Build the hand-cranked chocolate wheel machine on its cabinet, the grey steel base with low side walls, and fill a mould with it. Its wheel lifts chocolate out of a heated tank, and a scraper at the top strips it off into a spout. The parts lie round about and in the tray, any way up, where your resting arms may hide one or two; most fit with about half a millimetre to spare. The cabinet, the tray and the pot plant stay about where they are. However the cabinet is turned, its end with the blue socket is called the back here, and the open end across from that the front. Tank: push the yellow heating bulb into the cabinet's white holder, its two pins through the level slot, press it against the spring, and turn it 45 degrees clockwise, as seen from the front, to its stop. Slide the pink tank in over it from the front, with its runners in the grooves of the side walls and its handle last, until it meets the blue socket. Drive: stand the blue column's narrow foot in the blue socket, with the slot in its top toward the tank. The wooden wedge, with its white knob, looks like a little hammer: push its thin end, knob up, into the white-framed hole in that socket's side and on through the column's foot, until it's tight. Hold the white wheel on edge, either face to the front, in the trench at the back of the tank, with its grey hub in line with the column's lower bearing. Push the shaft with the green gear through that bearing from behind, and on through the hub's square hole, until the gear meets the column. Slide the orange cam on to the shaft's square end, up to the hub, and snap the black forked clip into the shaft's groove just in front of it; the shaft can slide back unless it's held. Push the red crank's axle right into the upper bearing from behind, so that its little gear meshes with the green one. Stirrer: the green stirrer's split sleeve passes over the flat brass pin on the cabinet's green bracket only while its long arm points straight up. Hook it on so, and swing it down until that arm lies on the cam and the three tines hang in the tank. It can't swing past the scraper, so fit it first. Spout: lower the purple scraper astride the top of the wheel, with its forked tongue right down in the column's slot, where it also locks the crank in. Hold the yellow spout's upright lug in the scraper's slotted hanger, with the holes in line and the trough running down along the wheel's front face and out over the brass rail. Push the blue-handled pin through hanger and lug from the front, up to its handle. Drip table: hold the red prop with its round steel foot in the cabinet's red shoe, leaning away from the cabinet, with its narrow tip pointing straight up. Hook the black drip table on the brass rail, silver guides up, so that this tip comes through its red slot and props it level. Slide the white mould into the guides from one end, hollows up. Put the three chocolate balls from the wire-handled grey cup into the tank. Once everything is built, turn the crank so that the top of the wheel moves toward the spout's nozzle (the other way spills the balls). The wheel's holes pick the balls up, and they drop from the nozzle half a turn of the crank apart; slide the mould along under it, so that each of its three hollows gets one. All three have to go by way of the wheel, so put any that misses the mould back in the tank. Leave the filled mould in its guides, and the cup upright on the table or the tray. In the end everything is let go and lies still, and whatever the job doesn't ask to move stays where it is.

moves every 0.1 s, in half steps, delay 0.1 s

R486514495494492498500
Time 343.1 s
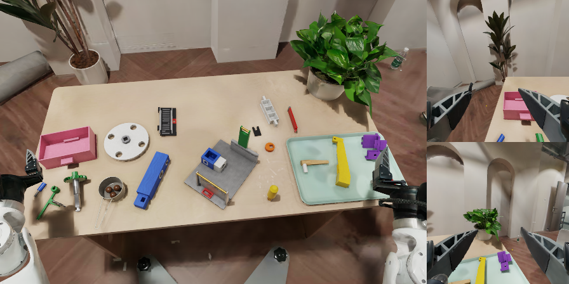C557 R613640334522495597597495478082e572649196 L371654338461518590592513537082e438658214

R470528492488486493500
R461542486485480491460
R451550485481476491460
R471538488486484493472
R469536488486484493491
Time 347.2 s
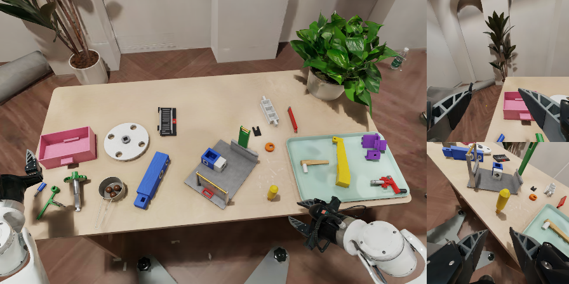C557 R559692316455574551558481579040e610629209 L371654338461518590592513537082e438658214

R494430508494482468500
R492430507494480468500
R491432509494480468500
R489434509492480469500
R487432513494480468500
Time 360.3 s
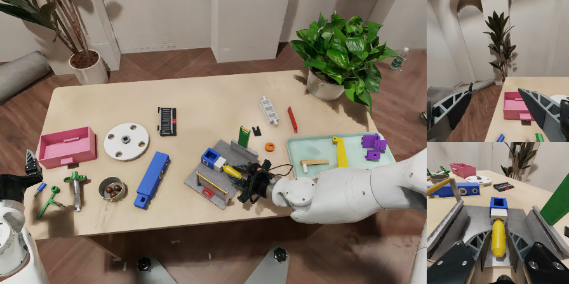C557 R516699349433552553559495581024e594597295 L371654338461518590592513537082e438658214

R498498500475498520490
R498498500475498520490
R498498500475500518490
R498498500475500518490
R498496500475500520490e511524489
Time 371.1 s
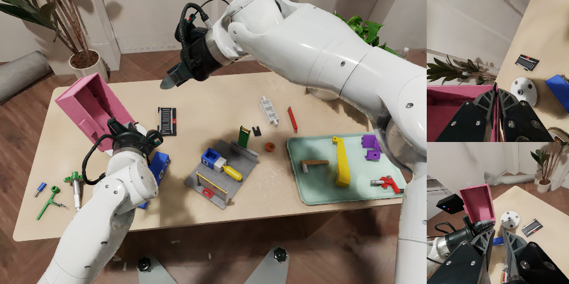C557 R472620365426568505537535586013e570572302 L447649359480544588541585467003e420651242

R482522499500496498500 L549488489499512514497
R494526500e482498501 L543498491499512516497
R498526500498498498500e486496501 L541500493499512514497e524514499
R500520500 L533500492499508512497e535522492
R498510500502498498500 L522502493
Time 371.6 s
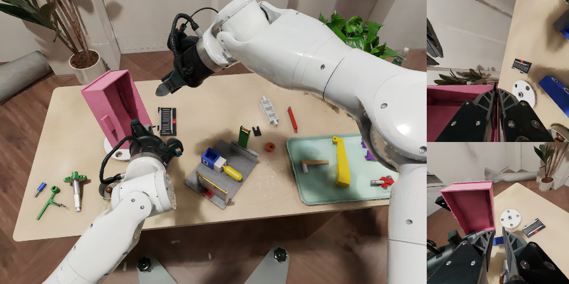C557 R469626365428569503536534587013e565572303 L458648357482543589524589462003e422651244

R498506500 L518504497500504504497
R496502498 L516506499500506506497e529518486
L516506501500506506497e539524480
L512510499498502502497
L510508499500502504497
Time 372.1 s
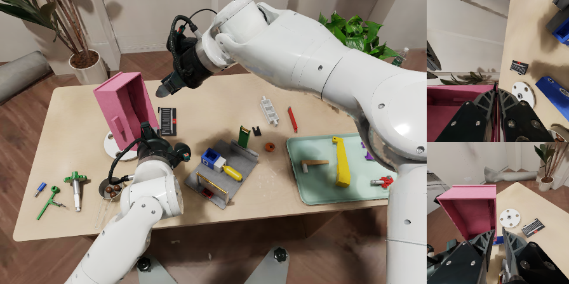C557 R469627365429570503536533588013e564572303 L461650356483543589518590460003e428655242

Re492488498 L514506499500504504497e531516484
Re492488498 L510502499e531516484
hold
L500496500
L504496500
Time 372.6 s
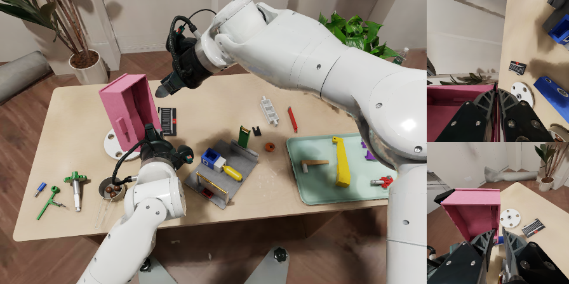C557 R469627365429570503535533588013e564571303 L463652356483543589516590459003e432657240

L504496500
hold
hold
hold
hold
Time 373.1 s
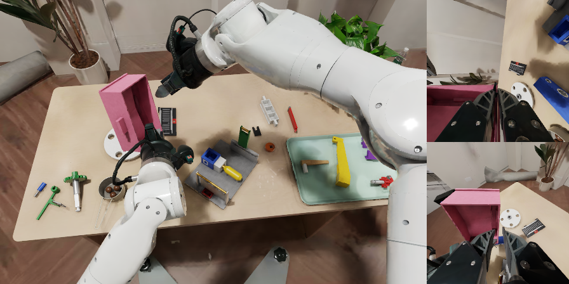C557 R469627365428570503535533588013e563571303 L463652356483543589516590460003e433657240

R488514499
R476526501498500502500
R480526497
R482522497
R482520501
R482520499
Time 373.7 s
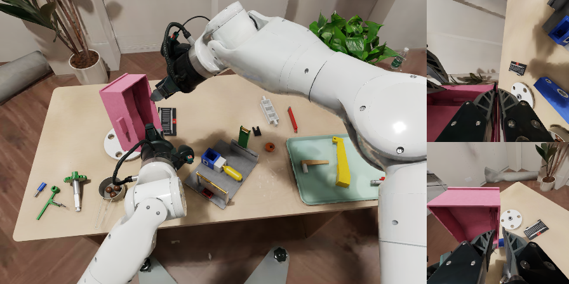C557 R465631365428569502535534587013e560574304 L463651356483543589516590460003e433657240

R486518499
R490512499
R490512499
R490512499
R488514499
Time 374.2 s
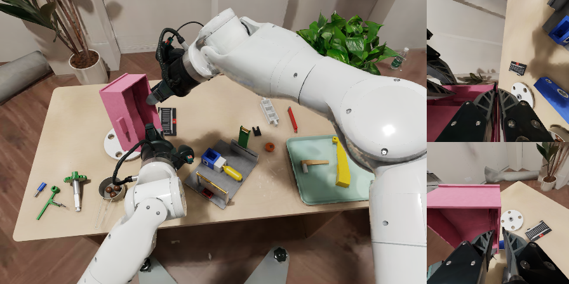C557 R462634365428569502535534587013e557576304 L463651356483543589516590460003e433657240

R488512499
R492508498500498500487
R496504498500498500487
R500504500
R500504498
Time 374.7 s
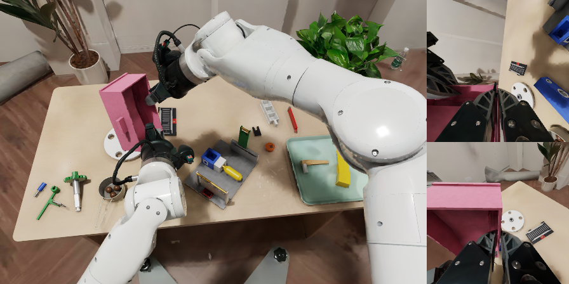C557 R460635365428569502534533588003e556577305 L463651356483543589516590460003e433657240

R500504498
R500504498
R500504498
R500504498
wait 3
L498500500500500500514
L498500500500500500512
L500500500500500500508
R500494502
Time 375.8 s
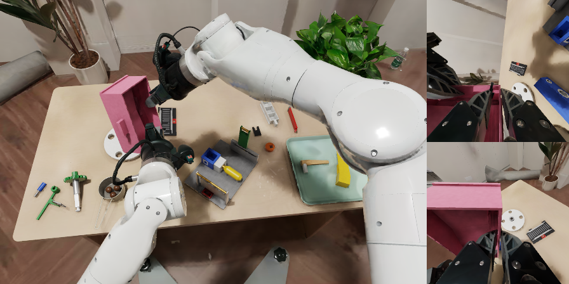C557 R460637365428569501534534588003e556577305 L463651356483542589516590460014e433657240

R500494502
R500496502
R500496502 L503492478
R500496502 L507480456
L511474445e521512459
L514474443e533516452
L514476443
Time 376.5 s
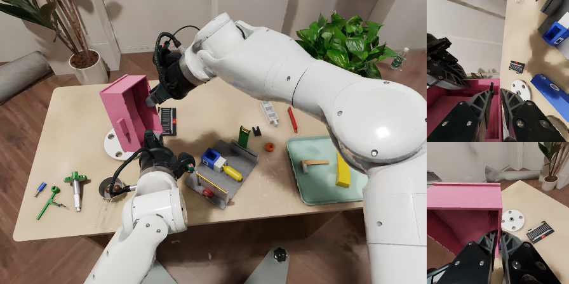C557 R460636365428569502534534588003e556577305 L464647348483542589515590460014e434658235

L511476447
L510470469501510508500e507504476
L505464490503520520500e493498490
L502472498503522522500
L504482498503522522500
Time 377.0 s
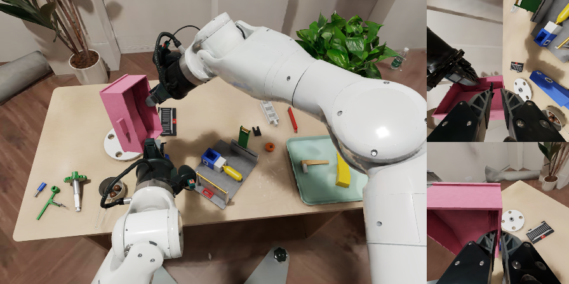C557 R460636365428569502534534588003e556577305 L467639339488540591503591460014e434659229

L506508498504522524500
L508532499504524526500
L508552497500524528485
L504552498502524528485
L506552496502524528500
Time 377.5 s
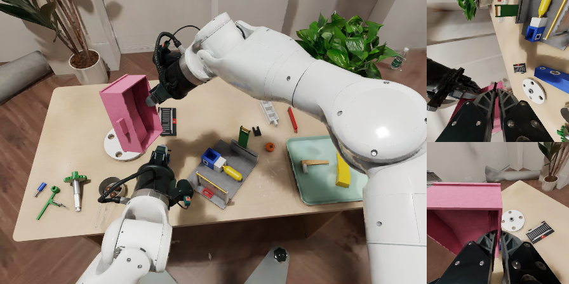C557 R460636365428569502534534588003e556577305 L470644339501535594473590467001e421652224

L504552496500524528500
L506554496500524526500
L504554498502524528500
L506554496500524528500
L506552496500524528500
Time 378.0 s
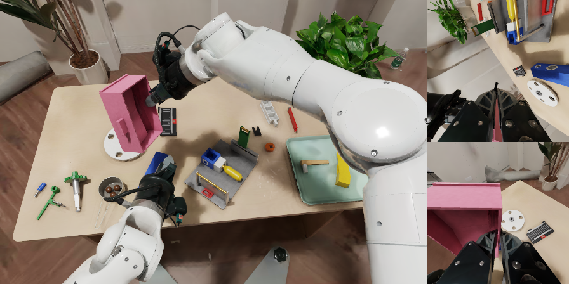C557 R460636365428569502534534588003e556577305 L472655339514533593445581479000e410644220

L506552496502524528500
L504552498502524528500
L506552498502526528500
L506550498502526528500
R518500493502494494498 L504550498500524528500
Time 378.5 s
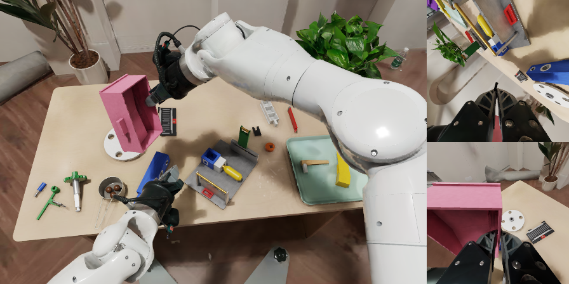C557 R460636365428569502534534588003e556576304 L475667339527536589424564498000e404638222

R537500484507488488498e512470493 L504550498502524526500
R557500480511482483498 L506548500502524526500
R570500476511478479498 L506552500502522526500
R545498489507488486498 L502530500501514516500
R543498489509488487498 L502532498499514516500
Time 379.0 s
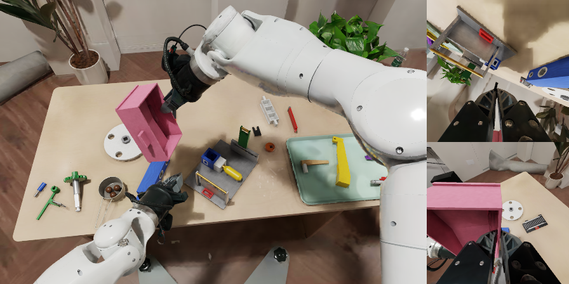C557 R471636360437578497525524594003e560569302 L477678339537541584412545517000e401635227

R560504476511480481498 L506536500503520522500
R549500483507486486498 L502532500501514516500
R549498485509484487498e527484490 L504532502501514516500
R562502478511478481498e531478486 L508540502503520522500
R543496483507486488498 L504532500501514516500
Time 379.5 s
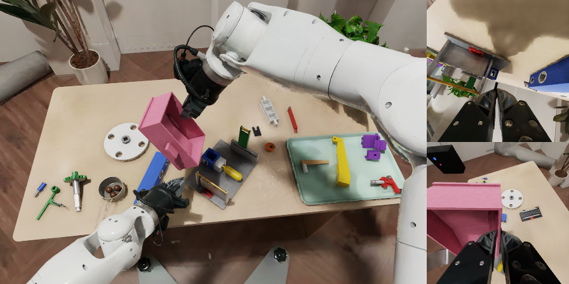C557 R484637355450587495512513598003e565563300 L479686339543546578410530532000e401635230

R547498483509486487498 L506530502501514516500
R564502476511480481498 L510536505503520522500
R547500483507486486498 L506530504501514516500
R547498483507486486498 L509528509501516516500
R564504476511480481498 L515532515503522522500
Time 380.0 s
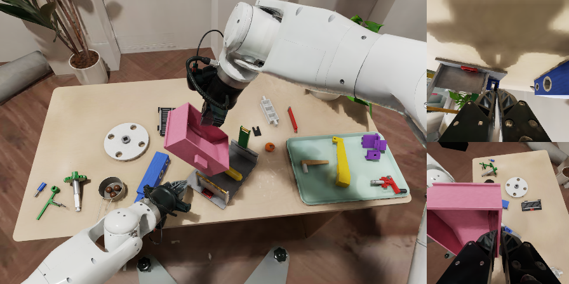C557 R496637351463593495499504600003e570557296 L481693340546551572412515545000e402636235

R547500483509486485498 L509524513501514514500
R547504483507484486498e525490486 L509518513501512512500
R562512478511478481498e531488482 L513522517503516518500
R543508481507486486498 L509514515501510512500
R543512481507486486498 L506512506
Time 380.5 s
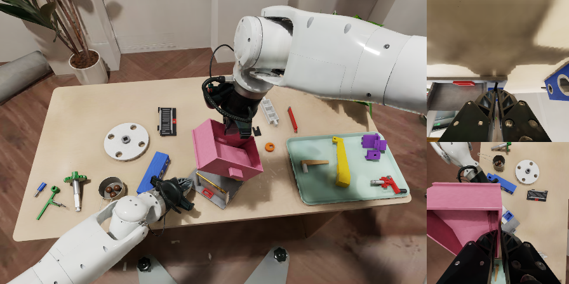C557 R510638346478598499482497598003e576552291 L484698344548557567418501558000e404637242

R559524480511480481498 L504512502
R545520481507486486498 L502510500
R539524482507484486498 L502508502
R549538483511478481498 L502510504
R537532482507486486498 L502508502
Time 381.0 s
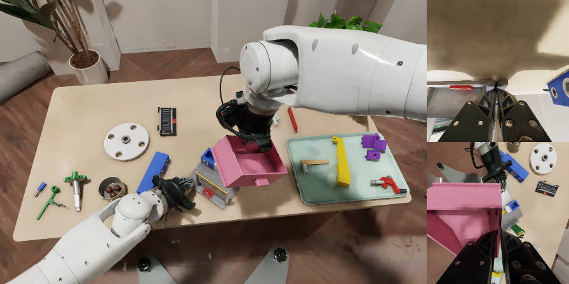C557 R522644341492600505466492594003e579549288 L485700344548558566419500558000e406638243

R531538484507486486498e510506501 L502506500
R537552488511480481498e506510506 L502504500
R525546482505484486498
R519550485505484486498 L500506498
R518564493509480481498 L500508496
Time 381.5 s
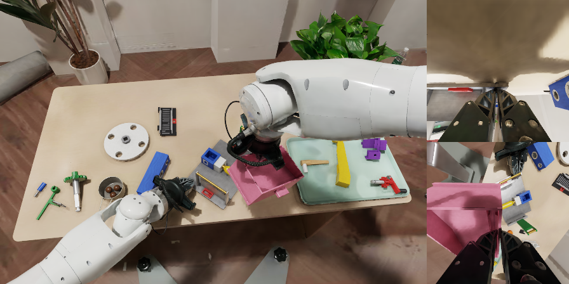C557 R529653339505599514451490587003e579550288 L485701345548558566419500558000e406639243

R515554487505484484498 L500506496
R511556489505484484498 L500508494
R512566495509480481498 L499510492
R509556487505484484498 L498510494
R507556488505484484498 L498506496
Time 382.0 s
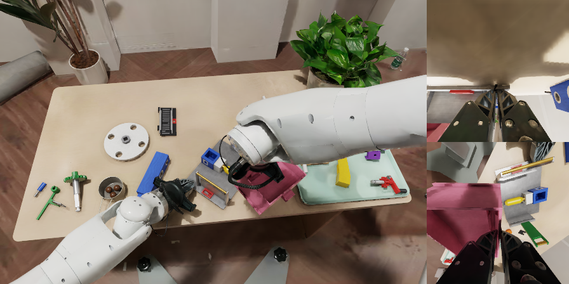C557 R532667338517596524436492577003e572553293 L485702344548557566419500558000e406639243

R506562496509480483498e466536530 L498506496
R507558488503484484498e470536526 L498506498
R498548494503486488498 L498506498
R494538506507486488498 L498506496
R494534502505490488498 L498506498
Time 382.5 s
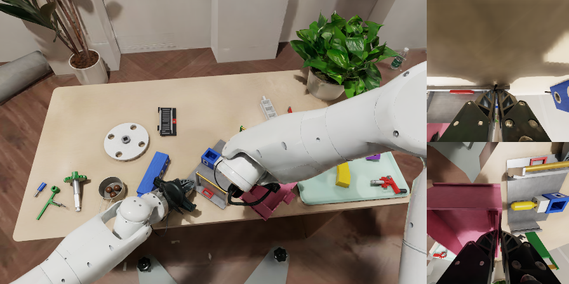C557 R533678339524591533425496566003e564559298 L485702344548557567419500558000e406639243

R496528502503492490498 L498506498
R494518506502492494498 L498506498
R492510507502494494498 L498506498
R490506507502494494498 L498506498
R490504507502494494498 L498506498
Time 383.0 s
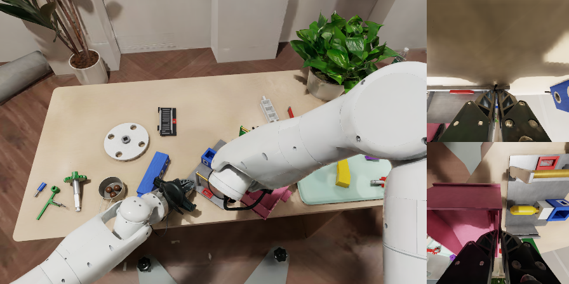C557 R530683340528588538421499561003e556563300 L485702344548557567419500558000e406639243

R492504507502496496498 L498506498
R494504506502496496498 L498506498
R498504502 L498506498
R502504500 L498506498
R504504500 L498506498
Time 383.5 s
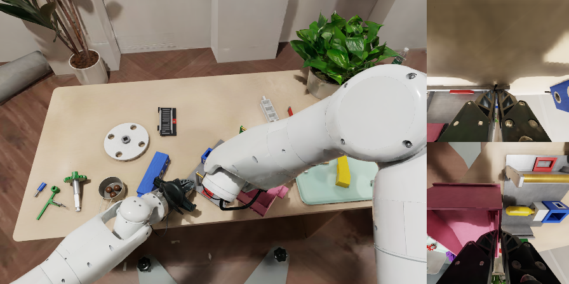C557 R528683342529587540419500559003e553563300 L485702344548557567419500558000e406639243

R502504498 L498506498
R502504498 L498506498
L498506498
L498506498
L498506498
L498506498
R496502498500500502498 L498506498
R492504494502498504498 L498506498
R493504492 L498506498
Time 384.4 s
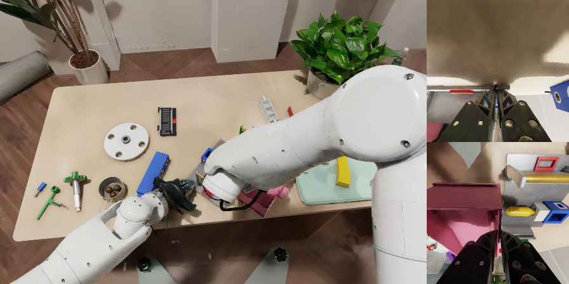C557 R528683342529587541419500558003e552564300 L485702344548557567419500558000e406639243

R490502497 L498506498
R488500505 L498506498
R488500507 L498506498
R490502503 L498506498
R490500503 L498506498
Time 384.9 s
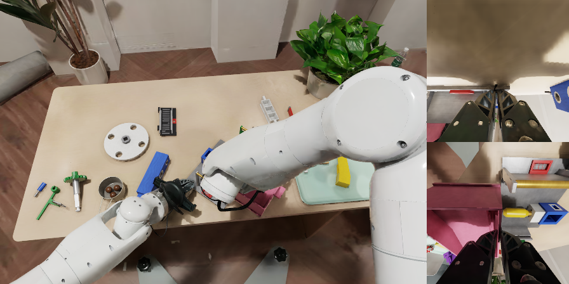C557 R526684342528587541418499558003e552564301 L485702344548557567419500558000e406639243

R490500503 L498506498
R492500503 L498506498
R490500505 L498506498
R484500507 L498506498
R481500509 L498506498
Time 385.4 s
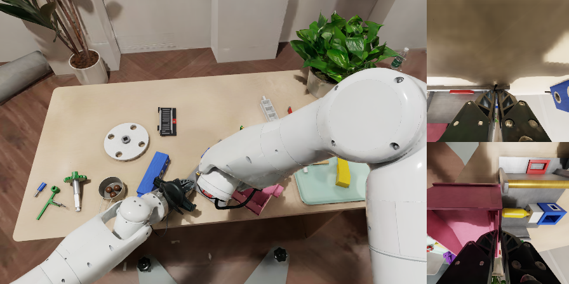C557 R525684343529587540419500559003e550565301 L485702344548557567419500558000e406639243

R479498511 L498506498
R477498511 L498506498
R475498510 L498506498
R500500500500500500498 L498506496
R500500500 L498506496
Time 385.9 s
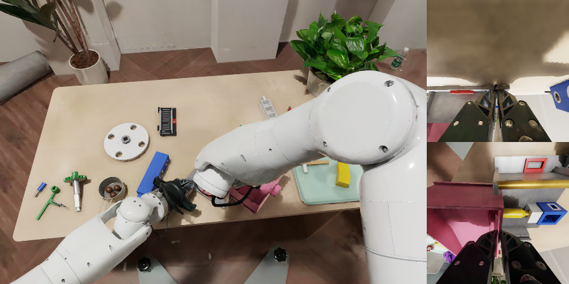C557 R524684344530587540420501559003e549566301 L485702344548557567419500558000e406639243

L498506496
L498506496
L498506496
R496498502500494502498 L498506496
R496498502500488506498 L498506496
R492498505502490504498 L498506496
R487498509 L498506496
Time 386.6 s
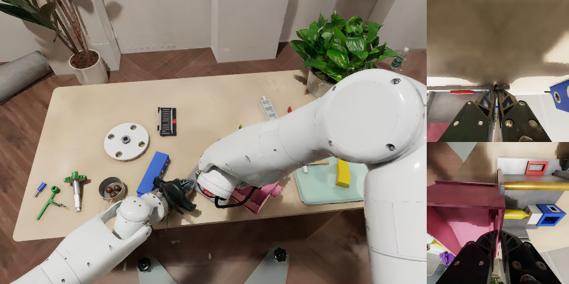C557 R524685344527587540417500556003e550565301 L485702344548557567419500558000e406639243

R483498511 L498506496
R481498511 L498506496
R477498511 L498506496
R475498512 L498506496
R473498512 L498506496
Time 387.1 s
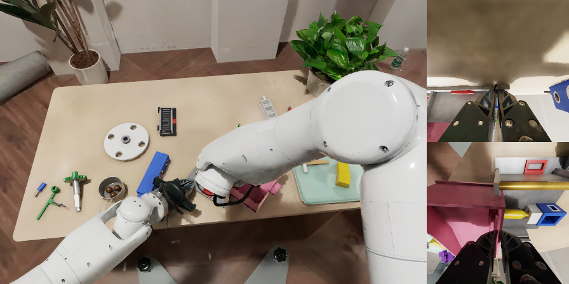C557 R523685346528587541417501556003e549566301 L485702344548557567419500558000e406639243

R500500500500500500497 L500506496
R500500500 L500506496
L500506496
L500506496
L500506496
L500506496
R500500498500496502498 L500506496
R502500498500492504498 L500506496
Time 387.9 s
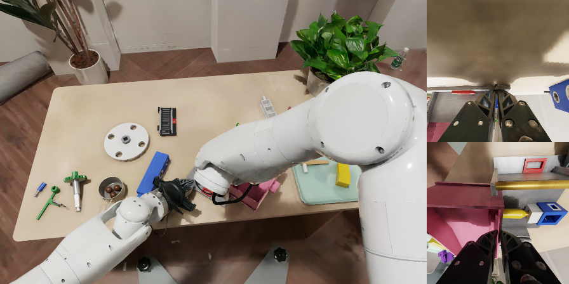C557 R523685346528587541417501556003e549566301 L485702344548557567419500558000e406639243

R502500496498490504498 L500506496
R504498496498490504497 L500506496
R502496496500494502497 L500506496
R498494496 L500506496
R496494498 L500506496
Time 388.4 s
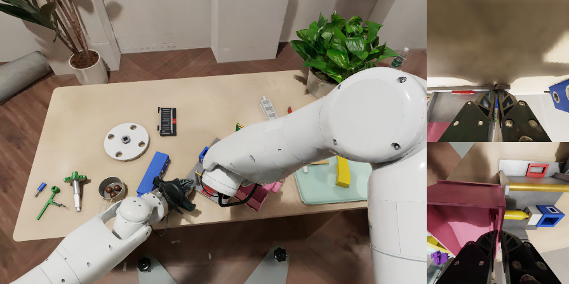C557 R524684346524588542414499551003e551565301 L485702344548557567419500558000e406639243

R494496500 L500506496
R490498503 L500506496
R484498507 L500506496
R486498505 L500506496
R488498505 L500506496
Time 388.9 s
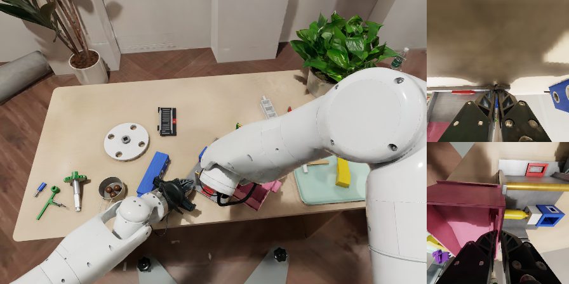C557 R523684346525588541414500551003e551564301 L485702344548557567419500558000e406639243

R488498503 L500506496
R488498503 L500506496
R488498501 L500506496
R488498501 L500506496
R488498501 L500506496
R488498501 L500506496
R488498501 L500506496
R490498503500496504497 L500506496
R494498504500494504497 L500506496
R496500504500492504497 L500506496
R498500504500492502497 L500506496
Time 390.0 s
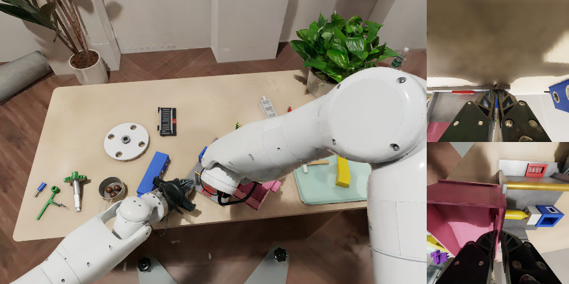C557 R523684346523588541413500550004e551564301 L485702344548557567419500558000e406639243

R492498505 L500506496
R500500500500500500497 L500506496
L500506496
L500506496
L500506496
R498500502498498500497 L500506496
R498500502496496502497 L500506496
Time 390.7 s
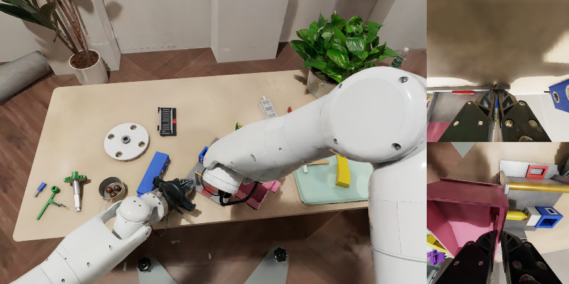C557 R523684346522589541412500548004e551564301 L485702344548557567419500558000e406639243

R494500506 L500506496
R487498509 L500506496
R485498511 L500506496
R481498511 L500506496
R477498513 L500506496
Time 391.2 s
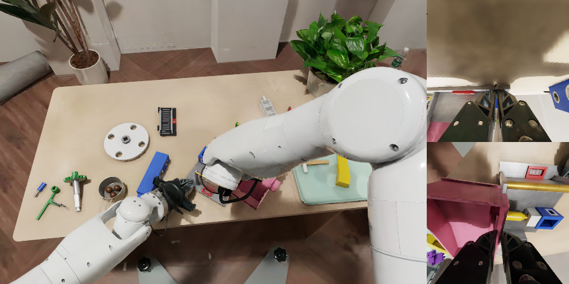C557 R523685347522589539412501547004e551564301 L485702344548557567419500558000e406639243

R475498510 L500506494
R478498507 L500506494
R482498501 L502506494
R484498499 L502506494
R486498499 L500506494
